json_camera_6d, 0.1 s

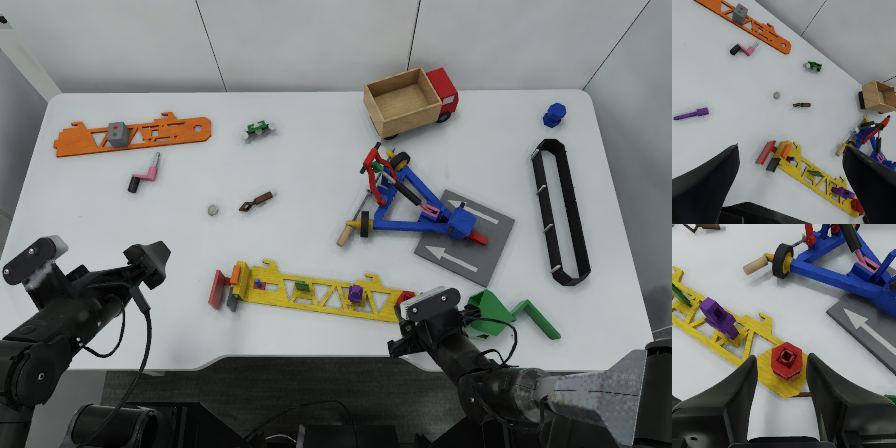R 126 137 791, -30 -34 89, 91 -38 16, 41. L -262 57 623, 13 -34 93, 82 -49 -30, 90. Camera 847, -2 -40 -92
{"right": {"position": [0.126, 0.137, 0.791], "rotation": [-0.286, -0.862, -0.419, 0.911, -0.380, 0.159], "gripper": 0.041}, "left": {"position": [-0.262, 0.057, 0.623], "rotation": [-0.556, -0.802, -0.219, 0.821, -0.489, -0.296], "gripper": 0.090}}

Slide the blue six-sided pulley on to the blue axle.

{"right": {"position": [0.131, 0.139, 0.771], "rotation": [-0.298, -0.874, -0.383, 0.895, -0.396, 0.206], "gripper": 0.055}, "left": {"position": [-0.263, 0.056, 0.623], "rotation": [-0.556, -0.802, -0.220, 0.821, -0.488, -0.296], "gripper": 0.090}}
